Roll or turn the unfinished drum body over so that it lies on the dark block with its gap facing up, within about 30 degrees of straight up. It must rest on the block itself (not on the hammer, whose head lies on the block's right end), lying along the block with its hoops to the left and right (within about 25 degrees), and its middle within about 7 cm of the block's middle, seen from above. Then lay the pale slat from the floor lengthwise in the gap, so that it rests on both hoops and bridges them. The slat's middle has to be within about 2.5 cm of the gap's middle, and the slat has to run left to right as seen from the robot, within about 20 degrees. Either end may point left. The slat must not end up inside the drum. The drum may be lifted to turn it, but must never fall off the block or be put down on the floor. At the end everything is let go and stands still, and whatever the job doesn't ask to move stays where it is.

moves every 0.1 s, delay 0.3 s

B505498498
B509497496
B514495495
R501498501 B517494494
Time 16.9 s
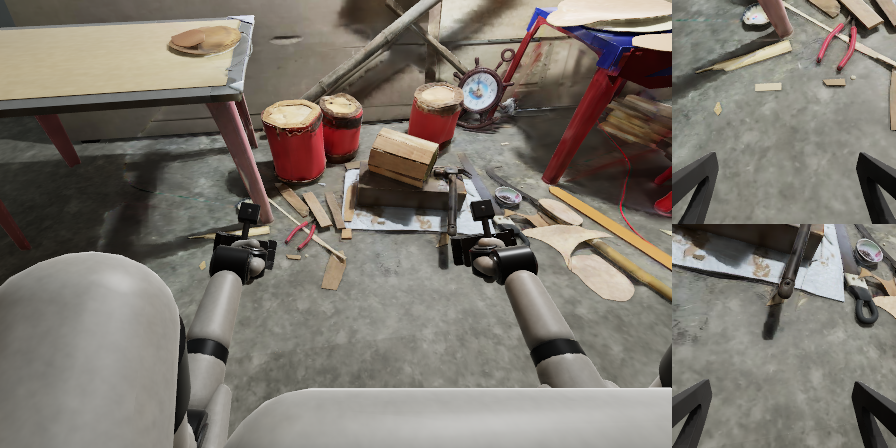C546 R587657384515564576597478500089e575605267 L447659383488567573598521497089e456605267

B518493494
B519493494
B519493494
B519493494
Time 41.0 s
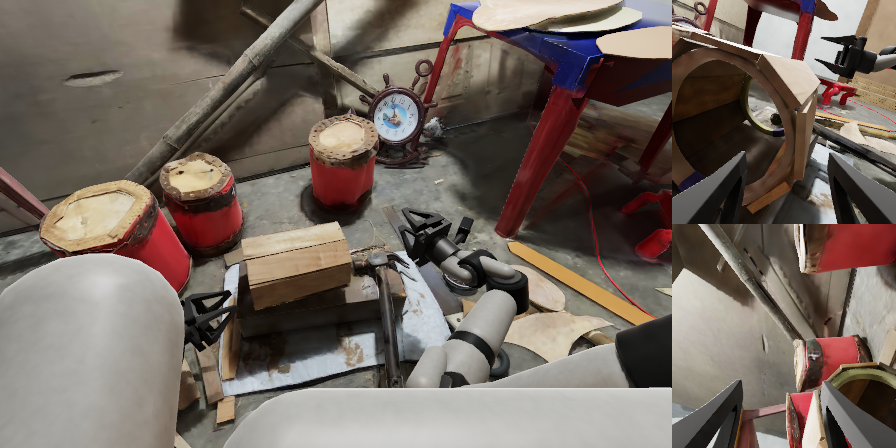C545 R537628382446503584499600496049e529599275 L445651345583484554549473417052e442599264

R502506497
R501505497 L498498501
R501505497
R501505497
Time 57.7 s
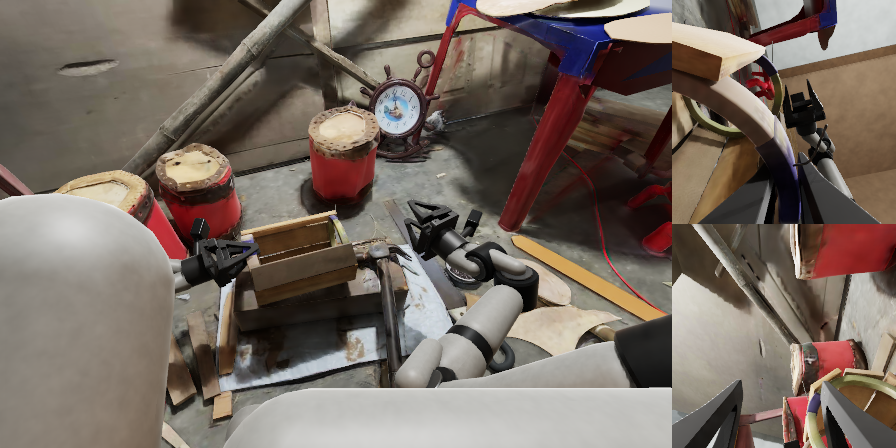C547 R541626378448503585499600495049e528601272 L462634359591493540502402479013e430579276

L504503501
L504503501
L505502501
L505503500
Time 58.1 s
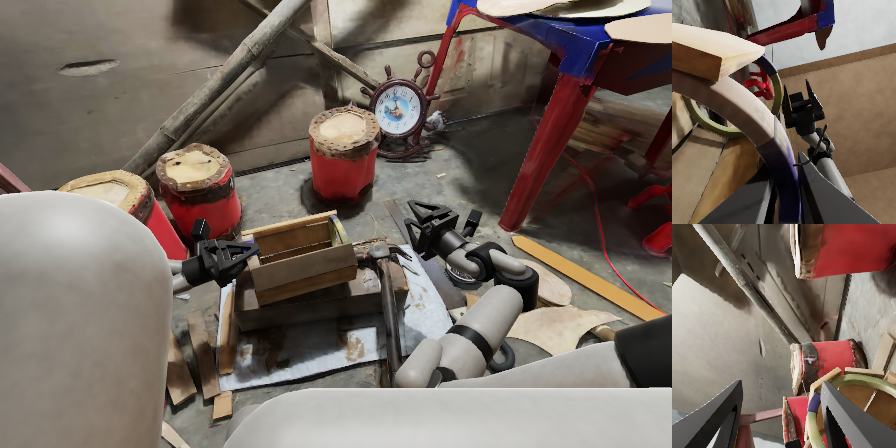C547 R541626378448503585499600495049e528601272 L462634359591492540501402478013e431579277

L505503500
L505502500
L505502501501500501538
L504502501501500501538
L503501499500501500530
L502502498500501499510
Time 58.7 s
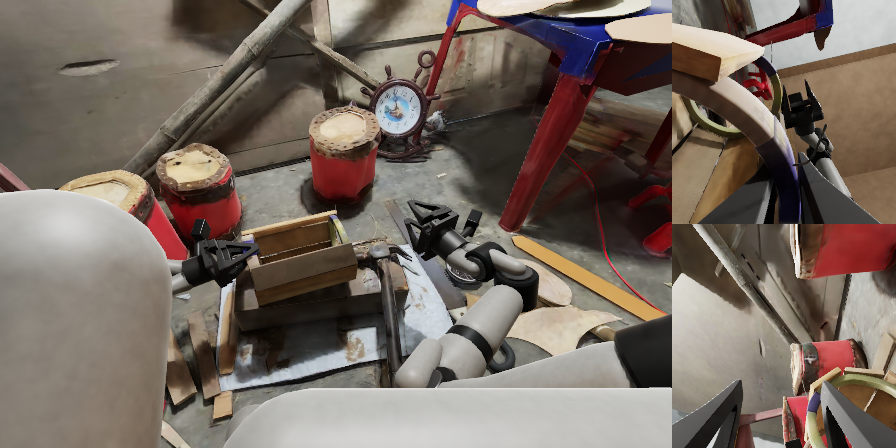C547 R541626378448503585499600495049e528601272 L462635359591492540501402478017e432579278

L502501499
Le500504497
Le499504496
hold
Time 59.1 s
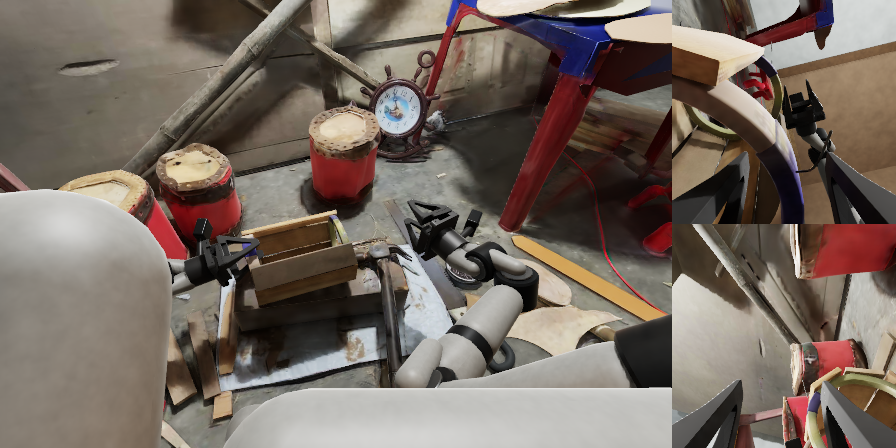C547 R541626378448503585499600495049e528601272 L463635359591492540501403477049e432579278

L501503498
hold
hold
hold
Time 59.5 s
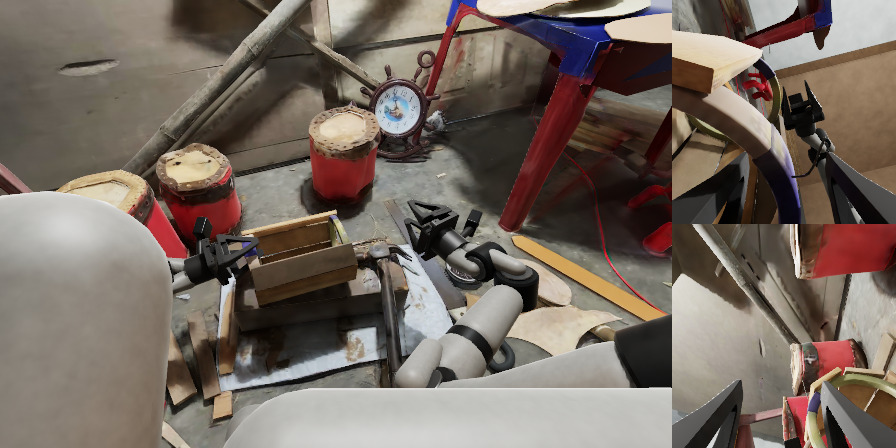C547 R541626378448503585499600495049e528601272 L463634360592492539501403476049e432580278

hold
hold
hold
hold
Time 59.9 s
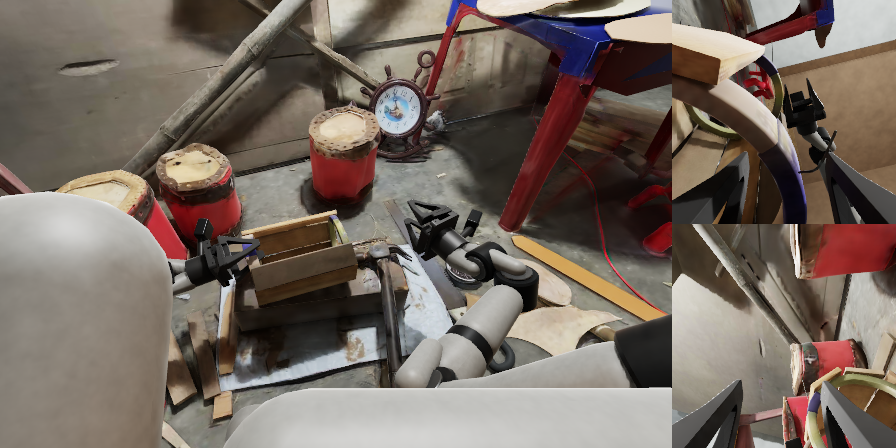C547 R541626378448503585499600495049e528601272 L464635359592492539501403477049e432580277

hold
L487500496500496500500
L473500492500491500500
L462506485497489509500
L460511480494490516500
L463512476492492522506
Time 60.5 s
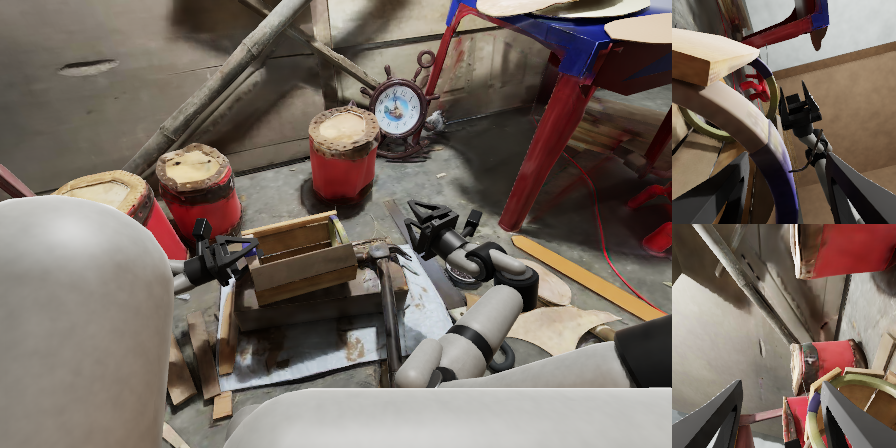C547 R541626378448503585499600495049e528601272 L461633359589489543500403476049e429580273

L465514474490493527506
L467515472489494529507
L466514472489493529500
L466513472489493528506e480449485
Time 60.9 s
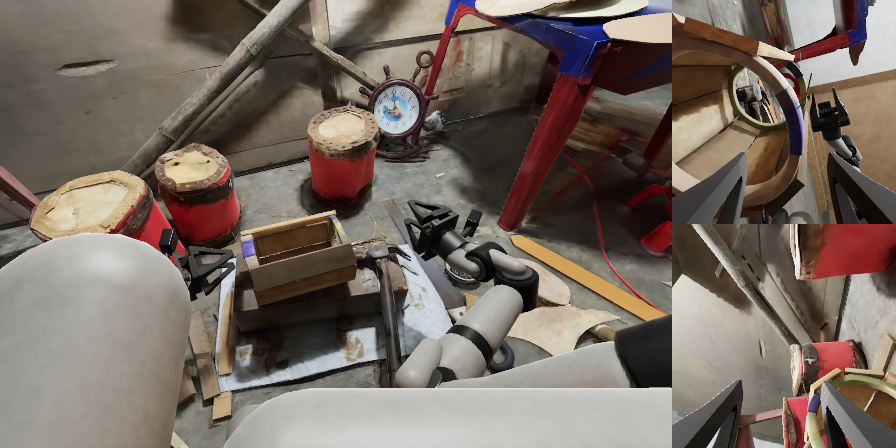C547 R541626378448503585499600495049e528601272 L447637350582518554529405487054e418572259

L467514471489494528500e487444497
L467519472489494528505
L467522473489493528500
L466525481490493528505
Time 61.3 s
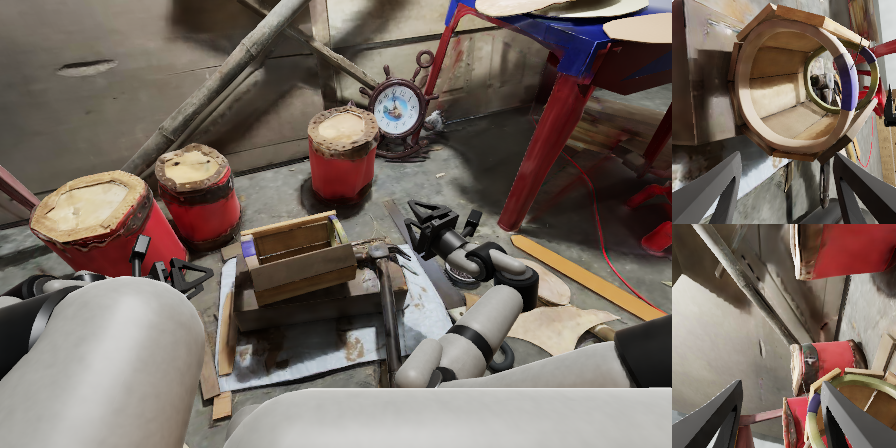C547 R541626378448503585499600495049e528601272 L435642341563554556564423503060e410555252

L467532481489493527500
L469535482490493527505
L472534485491493526500
L476529488492494523505
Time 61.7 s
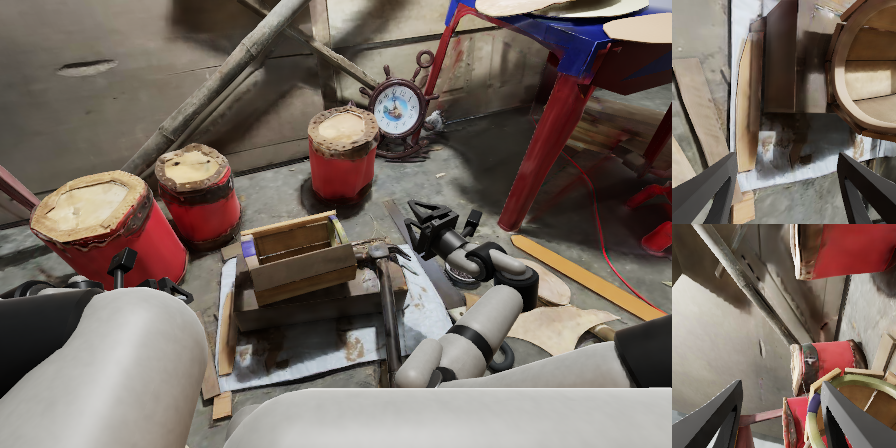C547 R541626378448503585499600495049e528601272 L421652331529582549588457520065e409548253

L478527488493494520500
L484520491495495514500
L490508501498497509500
L490490520503499507500
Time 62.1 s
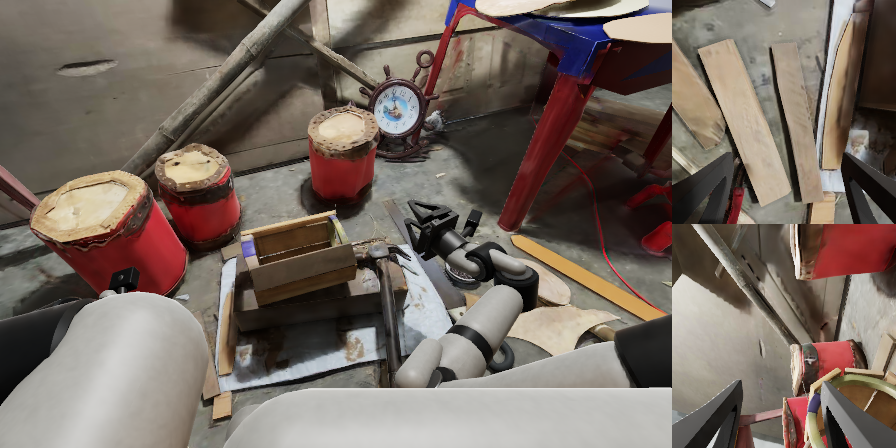C547 R541626378448503585499600495049e528601272 L410666324495592538595492531071e410556252

L491483527506500504500
L496489516504500502500
hold
L499503496
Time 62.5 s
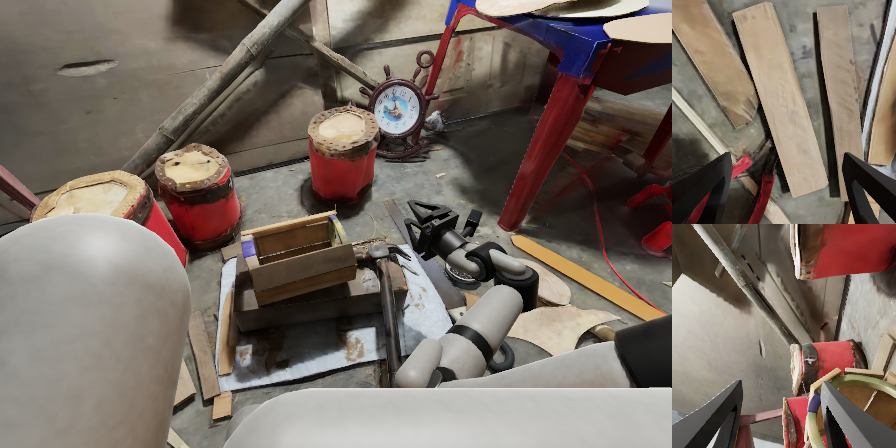C547 R541626378448503585499600495049e528601272 L408667325487592537594500533071e413556258

L499502496
L499502497
L499501499
hold
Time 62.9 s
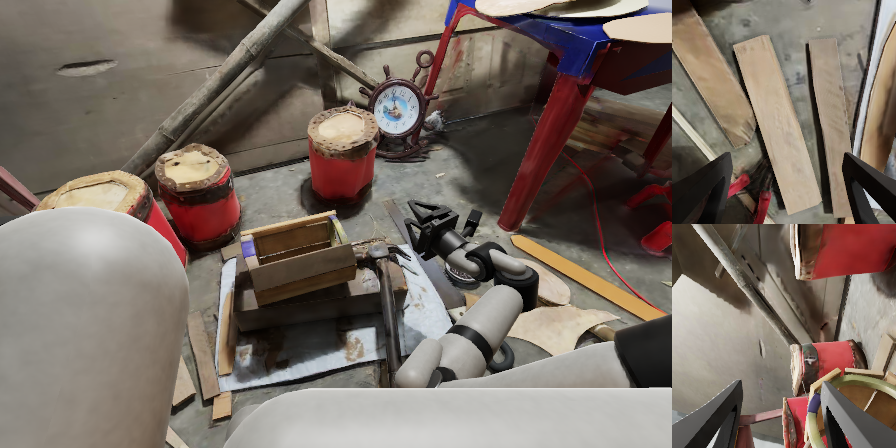C547 R541626378448503585499600495049e528601272 L408667325487592537594500533071e413555259

hold
hold
L499515500499494499500
L499530500498488499500
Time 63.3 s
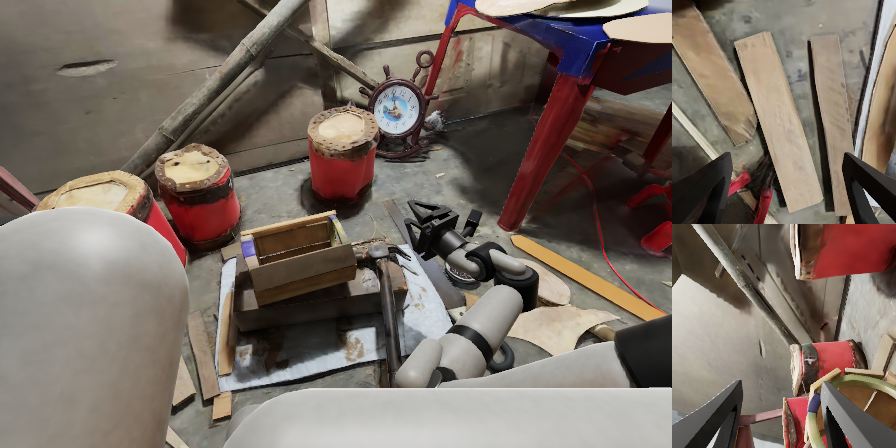C547 R541626378448503585499600495049e528601272 L408667325487592537594500533071e414556260

L504530503499488498500
L508527511501489498500
L503526514502488498500
L503528505499489498500
L506527500499492497500
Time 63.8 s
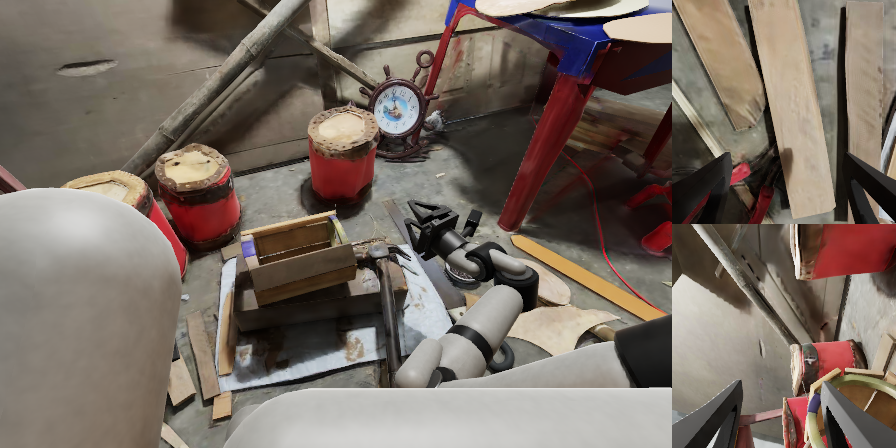C547 R541626378448503585499600495049e528601272 L406680323482593531588501548071e419563265

L506522501500495498500
L503517502500496499500
L504514502500497498500e513509511
L504511503500498498500e512506512
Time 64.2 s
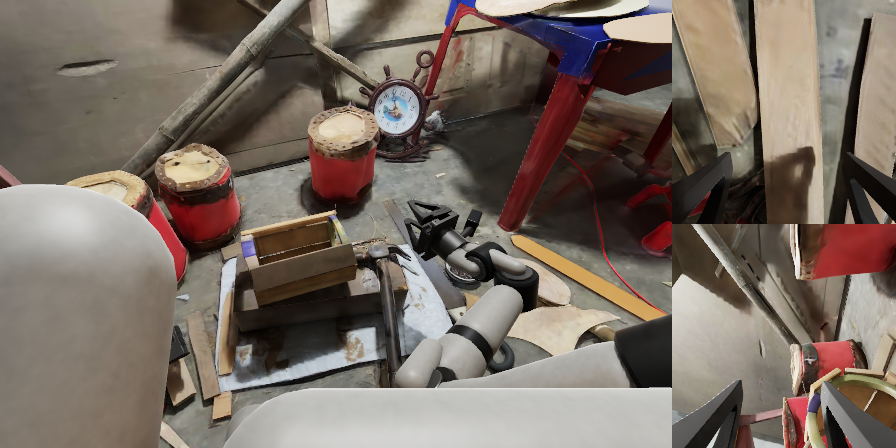C547 R541626378448503585499600495049e528601272 L406689324478594528581502558071e424571270

L504507506501498498500
L504503510502498498500
L502504506
L502506504
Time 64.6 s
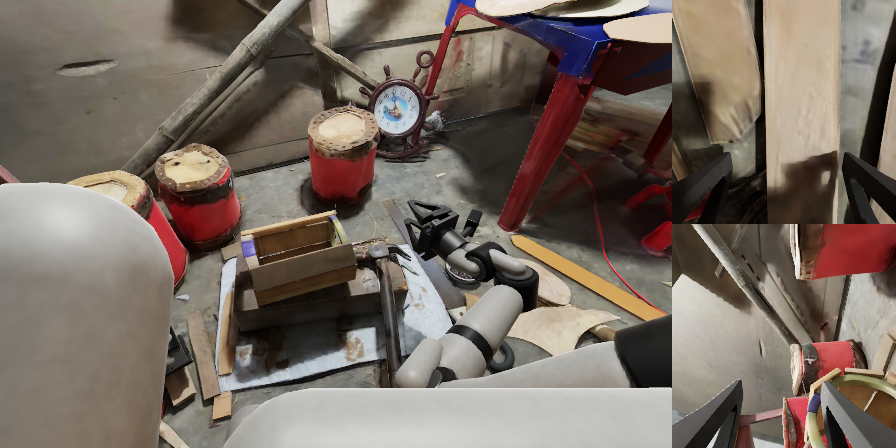C547 R541626378448503585499600495049e528601272 L406695322478594525580503560071e428575273

L502507504e511503509
L503506503e510502510
L505503504502500499492
L504499509503499499492
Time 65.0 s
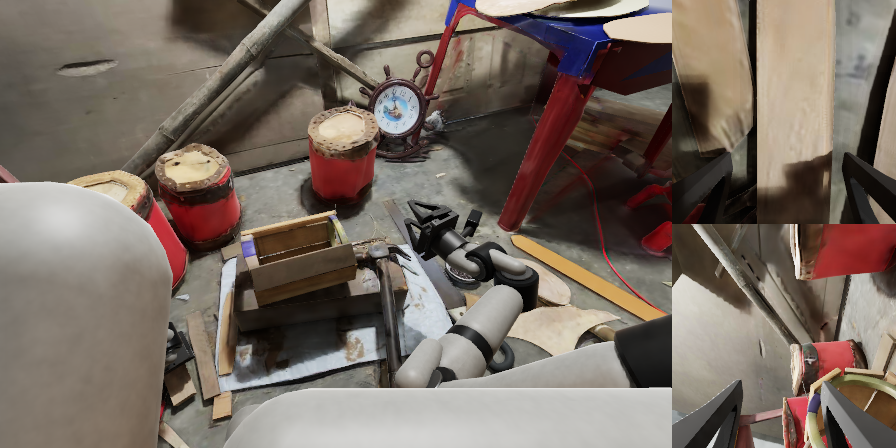C547 R541626378448503585499600495049e528601272 L406697323478594525579502561071e431576274

L502499505502499499485
L503500503501500498485
L502500503501500499485
L501500502501499499485
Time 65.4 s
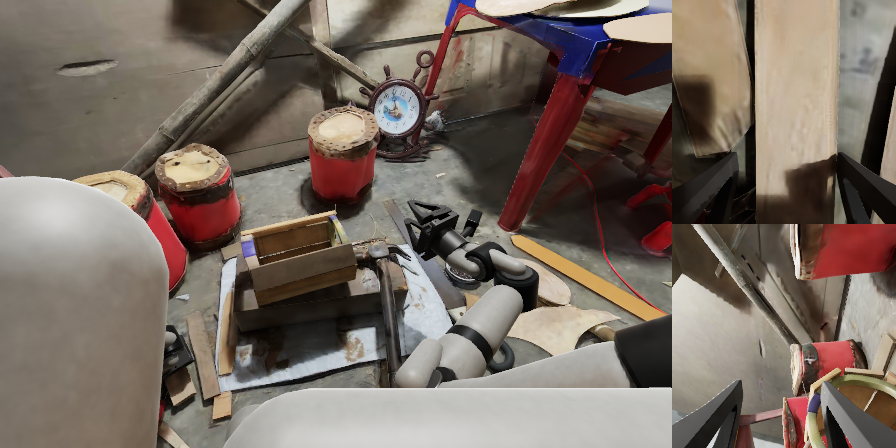C547 R541626378448503585499600495049e528601272 L406698323478594526579502561058e432577276

L501500501500499499485
L501500501500500499485
L500500502501500500492
L500500502500500500492
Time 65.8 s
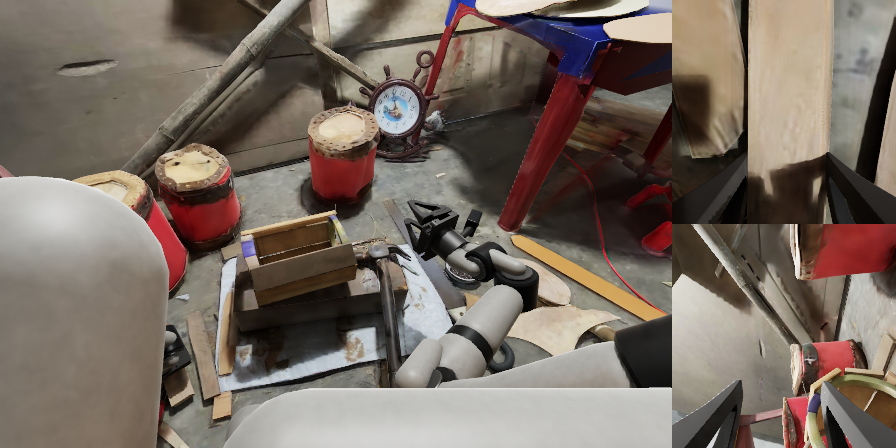C547 R541626378448503585499600495049e528601272 L406697323478594526579501561047e432577276

L501500501500500500492
hold
hold
hold
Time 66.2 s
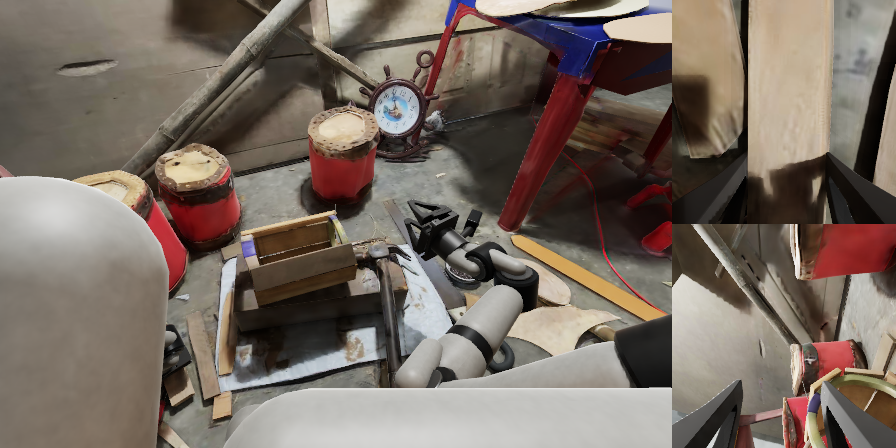C547 R541626378448503585499600495049e528601272 L407697324479594527579501561047e432577276

hold
L500486500
L501472500
L496459500501507501490
L492452500501514502490
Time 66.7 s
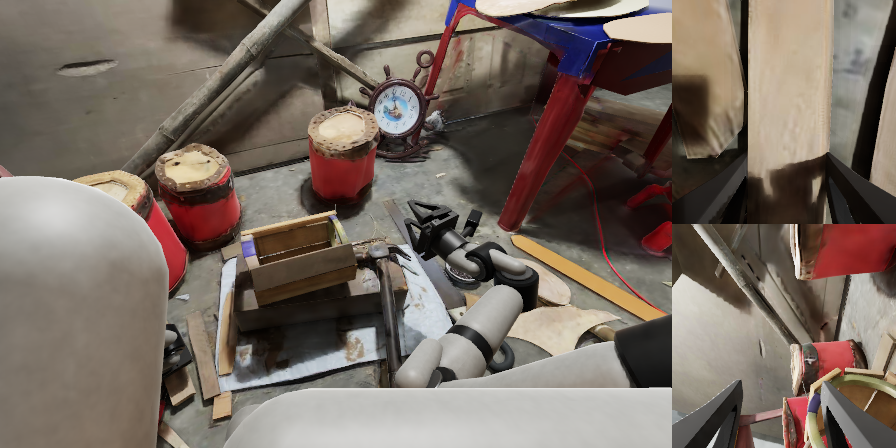C547 R541626378448503585499600495049e528601272 L409696324480594526579499561047e430573275

L495451498501517502490
L499450501502519502490
L503452501501519501490e490452492
L503452500501519501490e493453491
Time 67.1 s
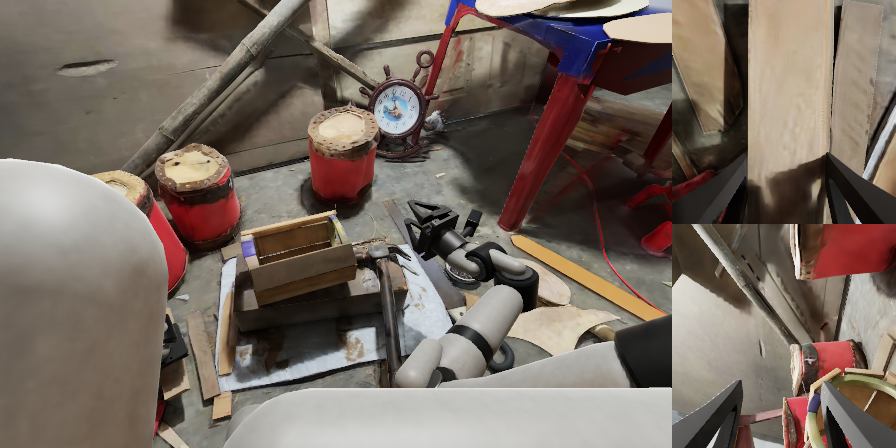C547 R541626378448503585499600495049e528601272 L410679323485594530588499548047e422559271

L503450504502519500490
L504450506502519500490
L504453504502519501490
L507458502501518501490
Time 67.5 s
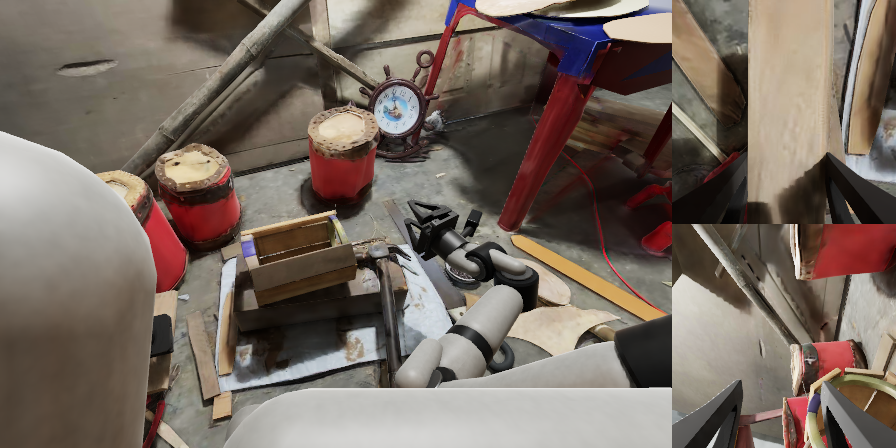C547 R541626378448503585499600495049e528601272 L414663322493594533597499525047e418543268

L511464506501518500490
L512469509501519500490
L515475510501519500490
L516478511501519500490
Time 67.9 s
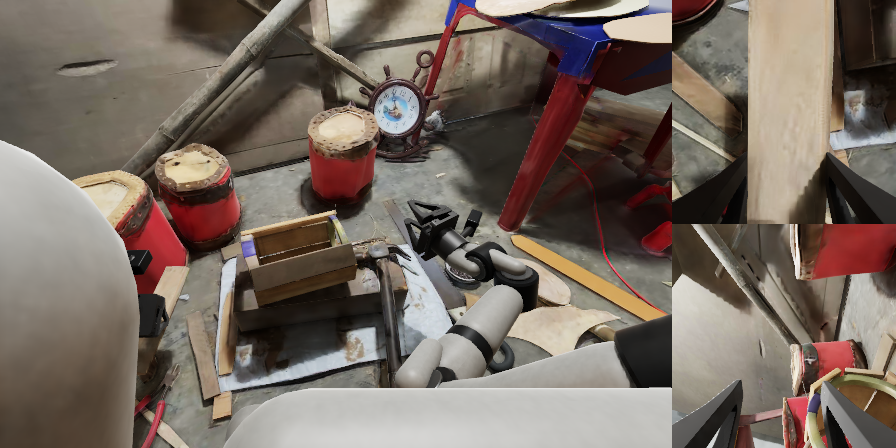C547 R541626378448503585499600495049e528601272 L418643325504593536600498495046e417528261

L518480513501519500490
L518480513500519500490
L520481513500520500490
L521481514501520500490
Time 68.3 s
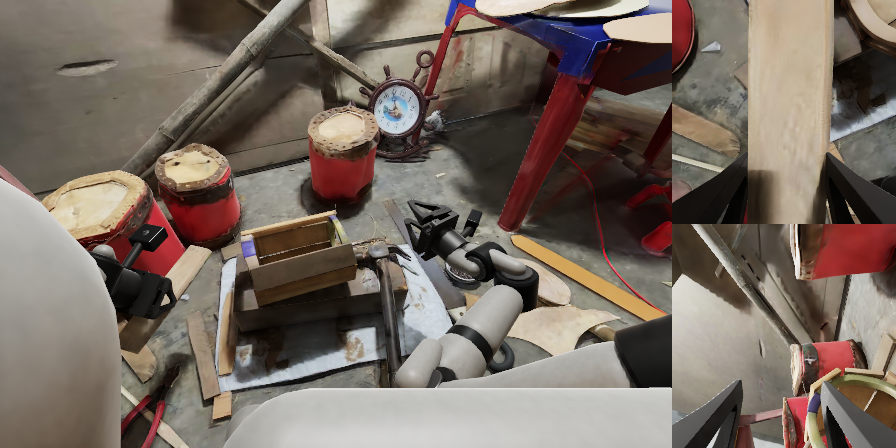C547 R541626378448503585499600495049e528601272 L424634330513593535595498469046e418522259

L521481514501520500490
L520481513500519500490
L522483515500519500490
L523485516501520500490
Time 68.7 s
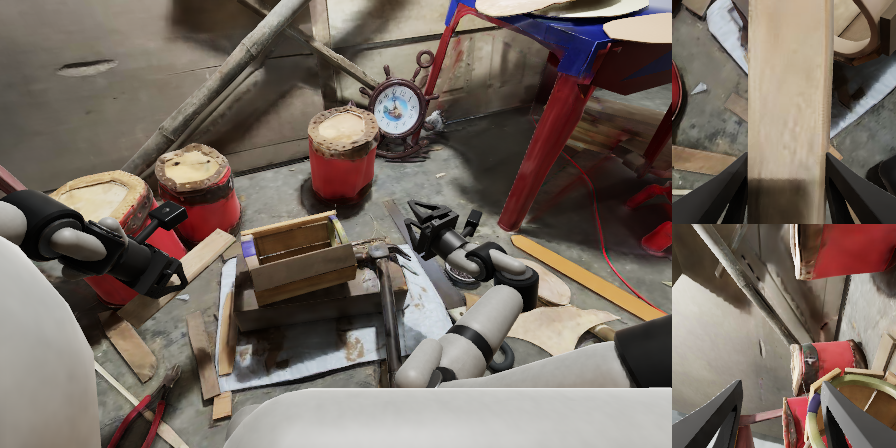C547 R541626378448503585499600495049e528601272 L432626335523592531583498444046e419519260

L530489523502520500490
L536492530502518500490
L545500533501518500490e508516531
L549507533501517500490e510521534
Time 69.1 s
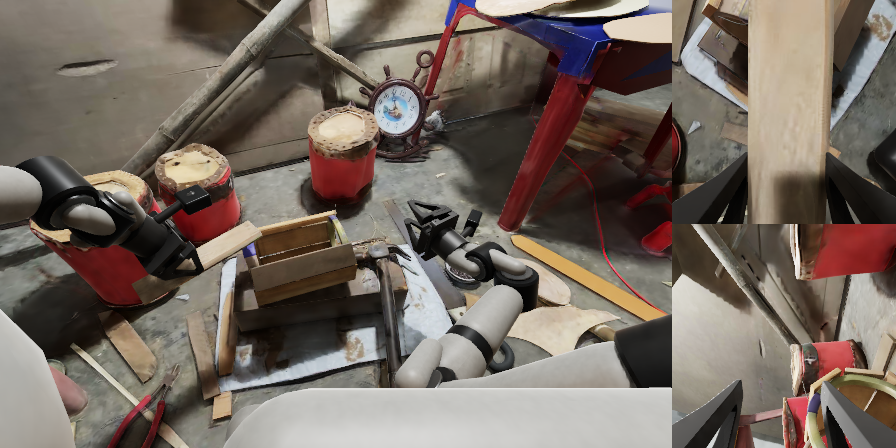C547 R541626378448503585499600495049e528601272 L440621340530592524567497426046e421517263

L547514529500516500490
L545518524498516500490
L546516529500516499490
L549514532501517499490
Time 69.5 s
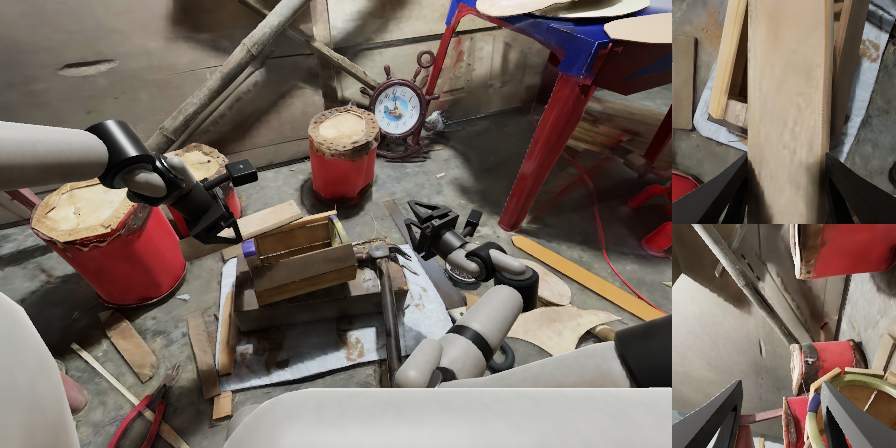C547 R541626378448503585499600495049e528601272 L459620355536592518545500411046e426523276

L537521520500511500490
L525528508499505500490
L510522502
L501513502
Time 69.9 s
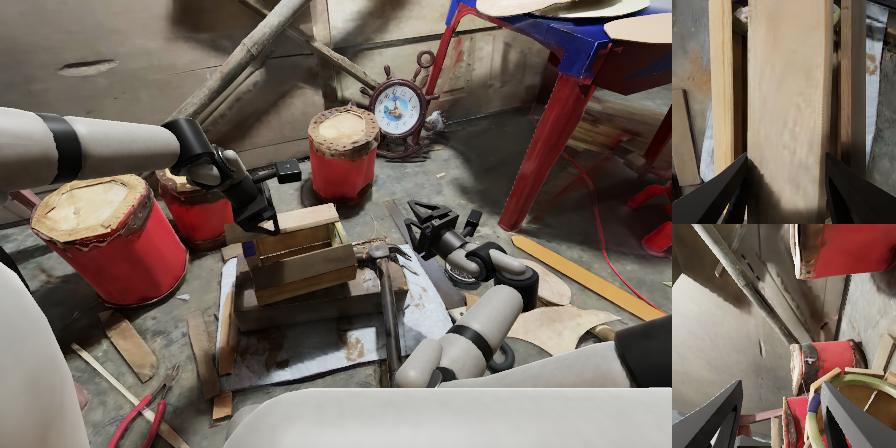C547 R541626378448503585499600495049e528601272 L475626366539592511527500404046e434531288

L499506503
L499504504
L501503503
L501502502
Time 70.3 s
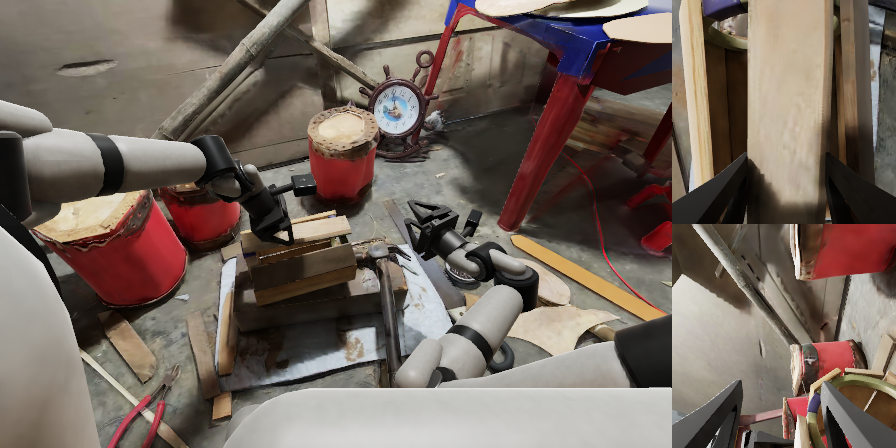C547 R541626378448503585499600495049e528601272 L477632365539592509526498404046e437536291

L500501503
L500501503
L500501503
hold
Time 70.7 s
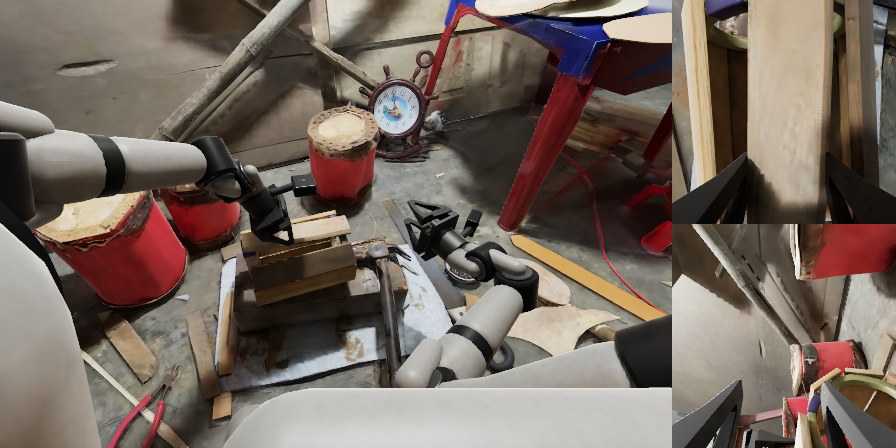C547 R541626378448503585499600495049e528601272 L477633366539592509526498404046e437536292

hold
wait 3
L500500500500500500520
L500500500500500500520
L500500500500500500514
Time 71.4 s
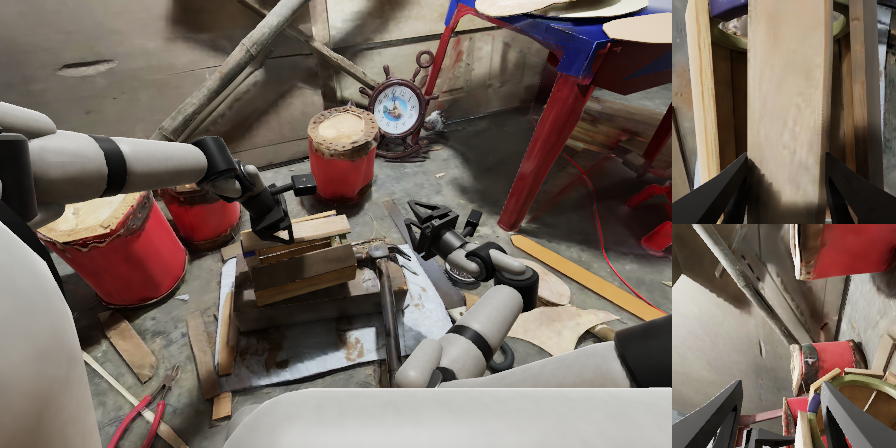C547 R541626378448503585499600495049e528601272 L477633367539592510526499403046e437536292

hold
hold
hold
hold
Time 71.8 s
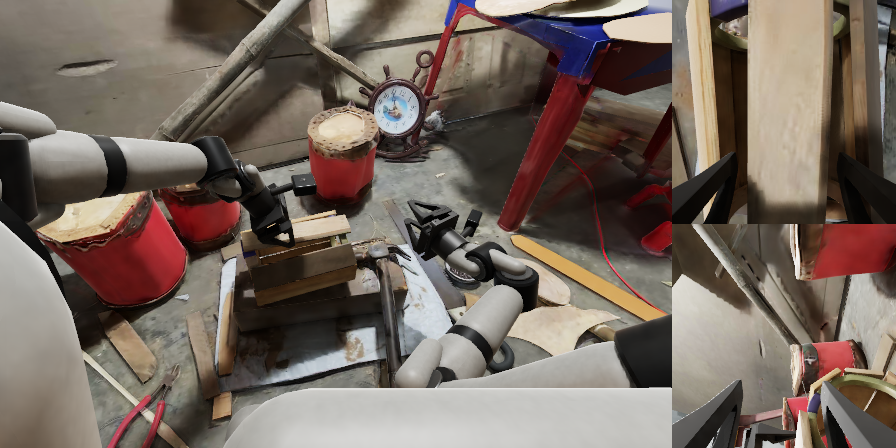C547 R541626378448503585499600495049e528601272 L477633367539592510526499403064e437536292

L500489499
L500478499
L498463493
L495455486
L494451482
L493450482
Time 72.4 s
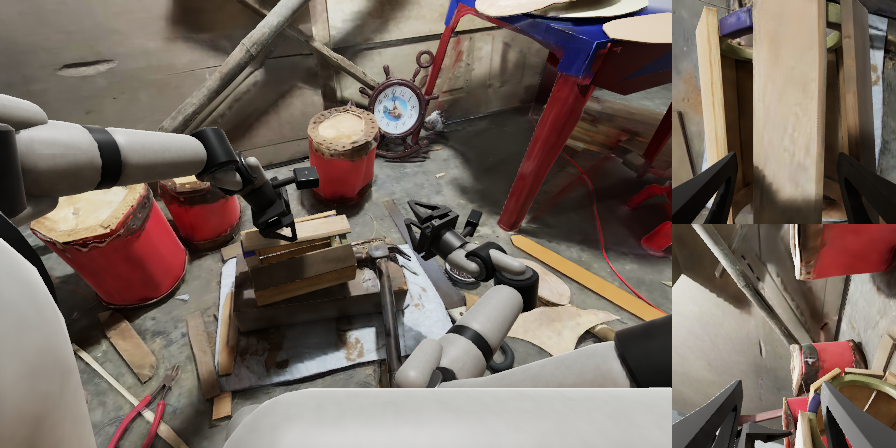C547 R541626378448503585499600495049e528601272 L479625367539591511525501403064e435531289

L494470488
L495492494
L497505494
L498506494
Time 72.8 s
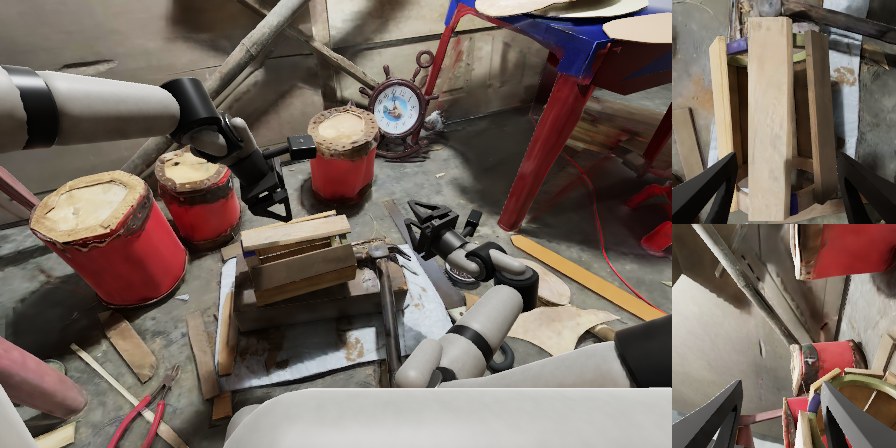C547 R541626378448503585499600495049e528601272 L478605362539591512525502403064e432521283

L499505494e496505499
L499505494
L499503497
L498500501
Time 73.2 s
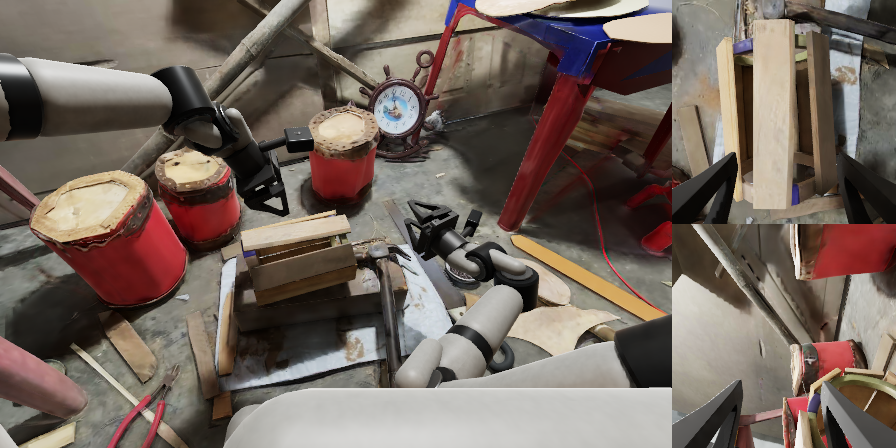C547 R541626378448503585499600495049e528601272 L478607361539592511526501403064e432519282

hold
hold
hold
hold
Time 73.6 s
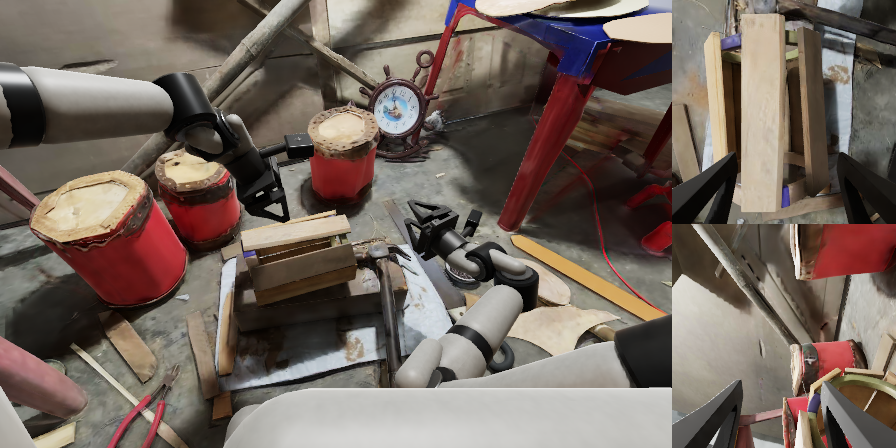C547 R541626378448503585499600495049e528601272 L478608360539591510526499403064e431520282

hold
hold
hold
hold
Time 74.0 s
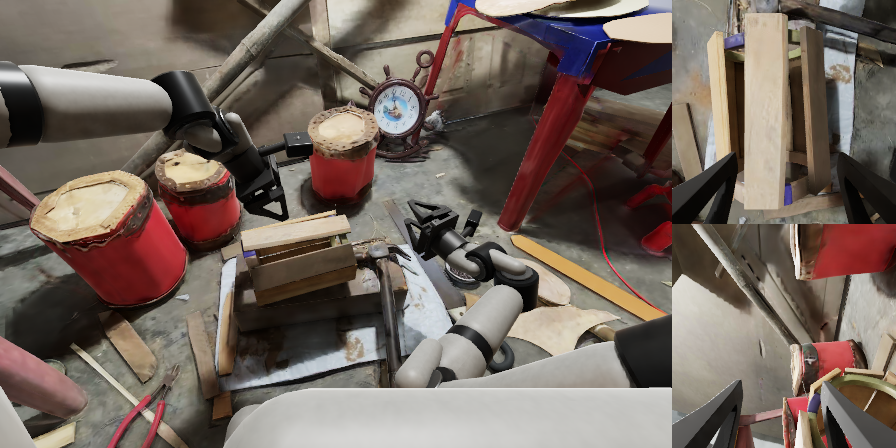C547 R541626378448503585499600495049e528601272 L477607360539592510526500403064e431520282

hold
hold
hold
hold
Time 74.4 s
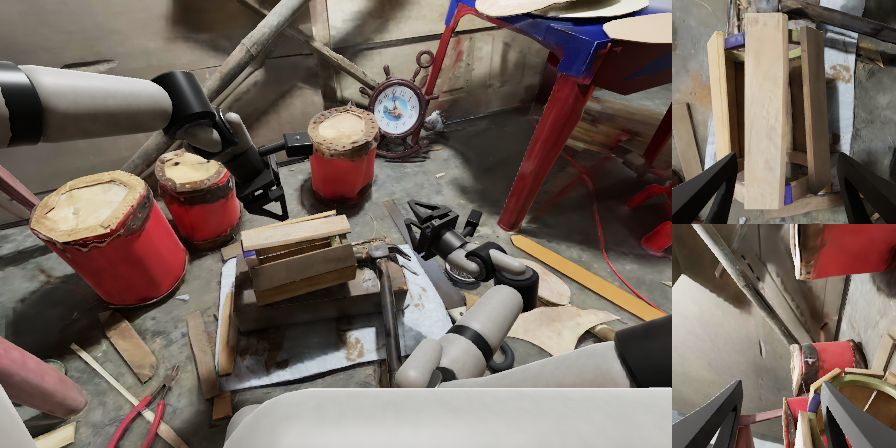C547 R541626378448503585499600495049e528601272 L477607360539592510526500403064e431520282

hold
hold
hold
hold
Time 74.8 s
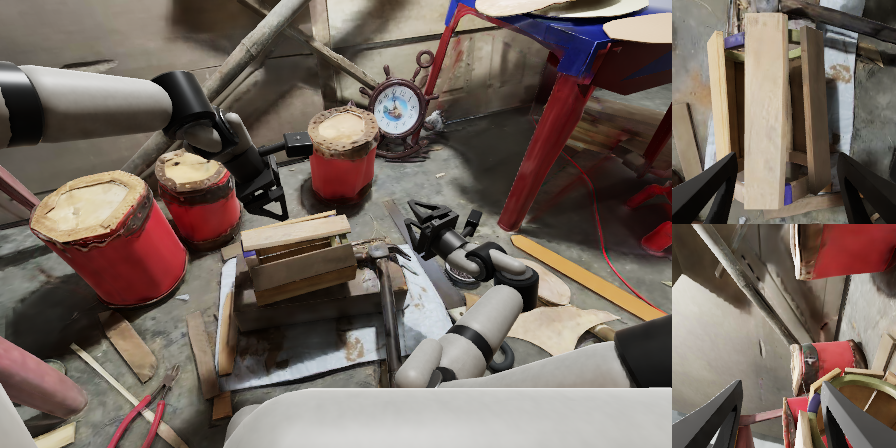C547 R541626378448503585499600495049e528601272 L477607360539592510526500403064e431520282

hold
